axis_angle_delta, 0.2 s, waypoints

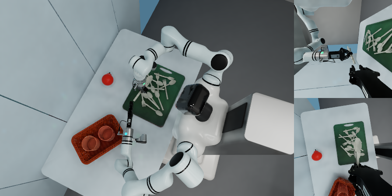R 308 -74 261, 0 0 -100, -98 20 0, 9. L 328 23 257, 32 -95 -3, 1 4 -100, 29. Camera 138 242 1312, 11 -26 -96, -92 -39 0

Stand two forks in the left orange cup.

right position: 0.0 0.0 0.0; rotation: -0.15 -0.34 0.93 0.1; gripper: 0.0
left position: -0.1 -0.9 0.1; rotation: 0.97 0.07 -0.22 1.5; gripper: 2.8
